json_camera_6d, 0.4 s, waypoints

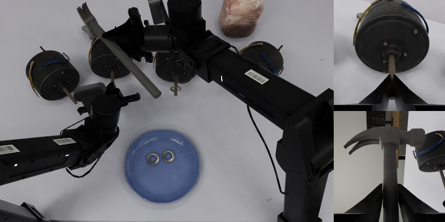R -128 -160 590, -99 -4 17, 14 40 91, 20. L -152 -70 740, -2 -69 72, 96 -21 -18, 8. Camera 701, -1 -43 -90
{"right": {"position": [-0.128, -0.160, 0.590], "rotation": [0.103, -0.916, 0.387, 0.137, 0.399, 0.907], "gripper": 0.020}, "left": {"position": [-0.152, -0.070, 0.740], "rotation": [-0.277, -0.690, -0.669, 0.961, -0.210, -0.181], "gripper": 0.008}}

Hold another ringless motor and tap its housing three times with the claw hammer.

{"right": {"position": [-0.125, -0.148, 0.615], "rotation": [0.102, -0.902, 0.419, 0.157, 0.430, 0.889], "gripper": 0.003}, "left": {"position": [-0.152, -0.070, 0.740], "rotation": [-0.277, -0.690, -0.669, 0.961, -0.210, -0.181], "gripper": 0.000}}
